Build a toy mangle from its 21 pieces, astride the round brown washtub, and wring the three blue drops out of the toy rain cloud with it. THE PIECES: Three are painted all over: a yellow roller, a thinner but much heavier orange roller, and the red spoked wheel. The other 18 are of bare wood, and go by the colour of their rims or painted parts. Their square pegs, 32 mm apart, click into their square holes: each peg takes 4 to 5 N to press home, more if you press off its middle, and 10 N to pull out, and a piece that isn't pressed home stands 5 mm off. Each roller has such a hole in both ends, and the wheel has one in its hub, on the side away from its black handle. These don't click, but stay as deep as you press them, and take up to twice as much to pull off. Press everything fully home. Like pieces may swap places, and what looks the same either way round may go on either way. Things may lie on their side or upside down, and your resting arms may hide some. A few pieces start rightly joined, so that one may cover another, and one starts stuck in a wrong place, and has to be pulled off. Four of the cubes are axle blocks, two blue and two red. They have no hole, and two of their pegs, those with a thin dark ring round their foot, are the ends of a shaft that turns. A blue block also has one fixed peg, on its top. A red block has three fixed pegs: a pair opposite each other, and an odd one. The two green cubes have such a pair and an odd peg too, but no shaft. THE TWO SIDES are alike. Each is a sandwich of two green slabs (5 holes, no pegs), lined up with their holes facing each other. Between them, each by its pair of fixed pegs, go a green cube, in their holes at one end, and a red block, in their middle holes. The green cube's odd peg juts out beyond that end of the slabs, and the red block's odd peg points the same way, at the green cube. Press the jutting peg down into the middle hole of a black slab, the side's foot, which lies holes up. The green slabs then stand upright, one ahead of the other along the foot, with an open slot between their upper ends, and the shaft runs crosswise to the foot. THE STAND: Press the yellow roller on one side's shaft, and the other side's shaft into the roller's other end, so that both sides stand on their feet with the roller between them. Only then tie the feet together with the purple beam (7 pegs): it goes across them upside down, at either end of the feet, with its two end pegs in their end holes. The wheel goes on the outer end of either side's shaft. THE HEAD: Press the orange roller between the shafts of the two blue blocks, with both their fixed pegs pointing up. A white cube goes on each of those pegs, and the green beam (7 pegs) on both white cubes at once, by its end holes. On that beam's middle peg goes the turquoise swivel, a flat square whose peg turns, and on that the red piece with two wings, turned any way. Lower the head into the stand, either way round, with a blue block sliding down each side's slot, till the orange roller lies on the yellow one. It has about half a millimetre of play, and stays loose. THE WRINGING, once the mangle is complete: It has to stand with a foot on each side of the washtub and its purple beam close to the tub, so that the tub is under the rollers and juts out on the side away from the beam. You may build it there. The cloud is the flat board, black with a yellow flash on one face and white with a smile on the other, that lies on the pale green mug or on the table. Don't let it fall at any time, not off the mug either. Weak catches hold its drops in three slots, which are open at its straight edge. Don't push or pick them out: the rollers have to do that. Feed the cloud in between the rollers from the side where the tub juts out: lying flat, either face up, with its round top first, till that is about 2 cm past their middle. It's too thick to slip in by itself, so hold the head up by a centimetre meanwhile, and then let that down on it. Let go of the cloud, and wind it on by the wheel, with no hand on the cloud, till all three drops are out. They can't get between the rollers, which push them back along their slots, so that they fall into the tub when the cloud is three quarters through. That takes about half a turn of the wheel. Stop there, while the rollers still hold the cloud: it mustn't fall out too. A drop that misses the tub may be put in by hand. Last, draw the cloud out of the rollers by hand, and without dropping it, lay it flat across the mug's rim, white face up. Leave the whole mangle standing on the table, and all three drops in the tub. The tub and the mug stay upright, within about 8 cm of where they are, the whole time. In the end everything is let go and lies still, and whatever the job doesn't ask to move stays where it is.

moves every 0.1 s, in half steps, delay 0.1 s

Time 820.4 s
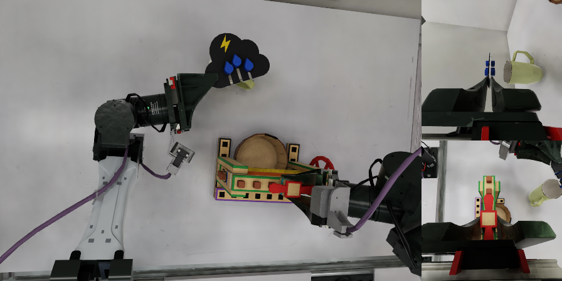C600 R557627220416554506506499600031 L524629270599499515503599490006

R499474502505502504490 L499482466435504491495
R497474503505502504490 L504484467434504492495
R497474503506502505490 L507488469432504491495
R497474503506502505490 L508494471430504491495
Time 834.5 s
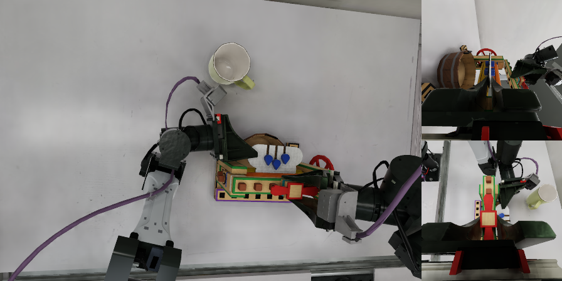C600 R557625220413549507506497600031 L549646237600500509500400499006

R514528499495504491490 L499506502
R514528499495504491490 L500506503
R514528499495504491490 L500506503
R514528499495504491490 L500506503
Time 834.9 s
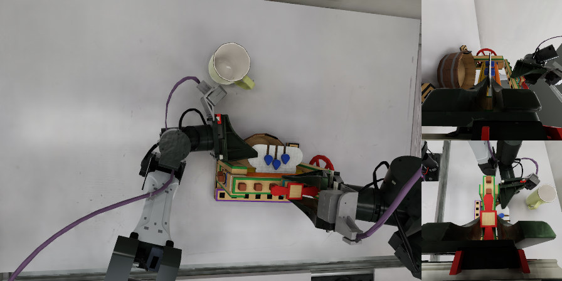C600 R557625220413549507506496600031 L549645237600500509500400498005

R514528499495504491490 L500506503
R514528499495504491490 L500506503
R514528499495504491490 L500506503
R514528499495504491490 L502506501
R514526499495504491490 L500506503
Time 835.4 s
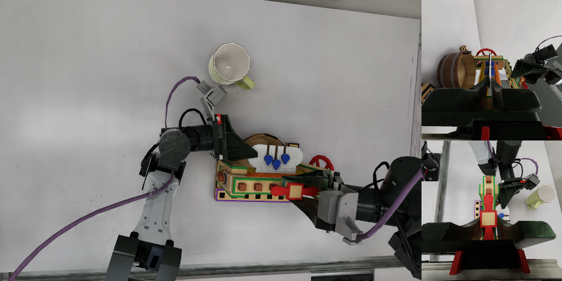C600 R557625220413549507506496600031 L549645237600500509500400498005

R514528499493504489490 L500504503
R513526500493504489490 L502504501
R513526500493504489490 L500504503
R512518502495504491490 L500504503
R509510502494502492490 L500504503
R507502504494502492490 L500504503
R505492504495500493490 L502504501
R502484507494500495490 L500504503
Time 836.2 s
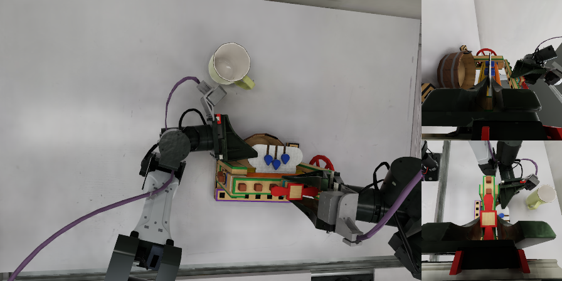C600 R557625220413549507506496600031 L549646237600500509500400499006

R498474509495498496490 L500504503
R499474507
R499476507
R498476506
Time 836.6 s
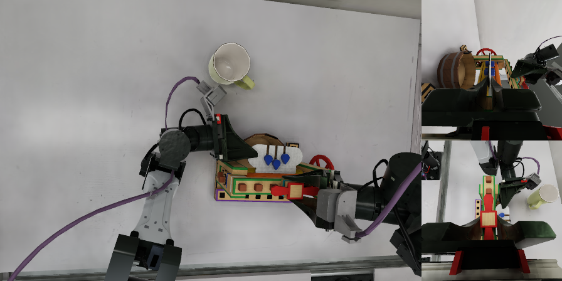C600 R557625220414551505504498600031 L549646237600500509500400499006

R498476506
R498476506
R498476506
R498476506
R498476506
R496478507
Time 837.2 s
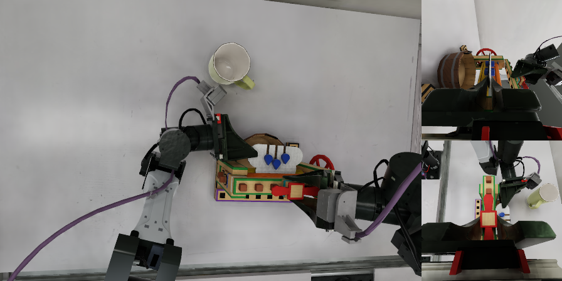C600 R557625220415552505505498600031 L550646237600500509500400499005

R495480506
R495484503
R495490503502500504490
R495492503500500503490
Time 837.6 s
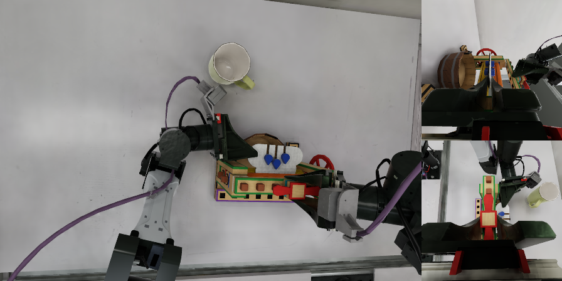C600 R558624220415553505505499600031 L550646237600500509500400499005

R496496505
R497498503499502502490
R497502503
R497504503497502500490
R497504503
R499508502494502501490
R499508502
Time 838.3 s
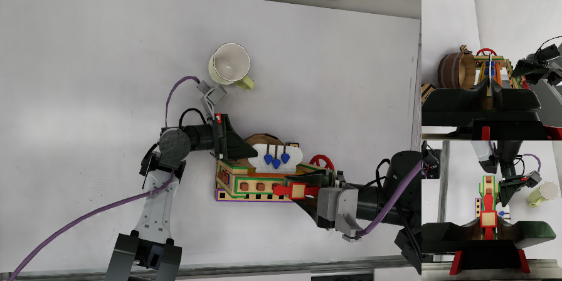C600 R558624220416554505505499600031 L550646237600500509500400499005

R499508502
R499506502
R497504500
R497504500
R496504502
R496504502
R497504500
R496504502
R496504502
R497504500
R496504502
R496504502
R496504502
R497504500
R496504502
R496504502
R497506500
R497506500
R497508500
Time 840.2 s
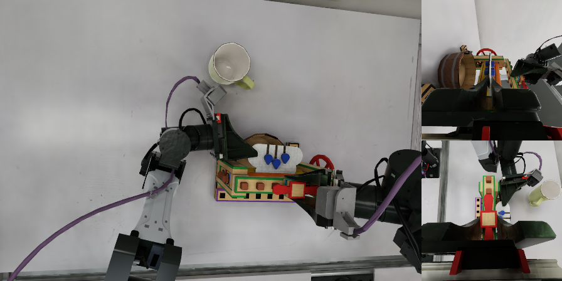C600 R558625221416554505505500600031 L550646238600500509500400499005

R497508500
R497510500
R497512500496502502490
R497516500494502501490
R498518499493504499490
R500520500493504499490
R501522498493504499490
R501524498491504498490
R501524498491504498490
R503526497491504498490
R503524497491504498490
R503524497493504496490
R503524497493504496490
R503524497493504496490
R503524497491504498490
R503524497491504498490
R501522498493504496490
R500520497493504499490
R501520498493504499490
R501520498494504498490
R500520497494504498490
R501520498494504498490
R501520498494504498490
R501520498494504498490
R501520498494504498490
R501520498494504498490
R500520497494504498490
